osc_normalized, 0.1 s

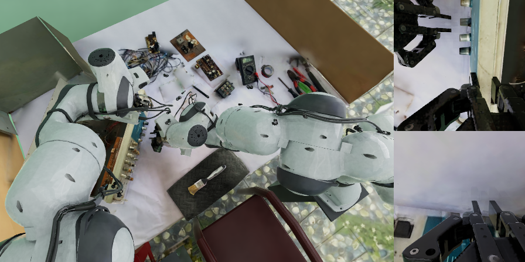R 511 144 27, 48 36 -80, -73 67 -14, 18. L 598 144 140, -1 0 -100, 68 73 0, 18. Camera 177 127 972, 26 -16 -95, -53 -85 0

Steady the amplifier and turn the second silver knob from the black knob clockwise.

[0.004, 0.011, 0.018, -0.103, -0.120, 0.002, 0.58, 0.000, 0.000, 0.000, 0.000, 0.000, 0.000, 0.99]
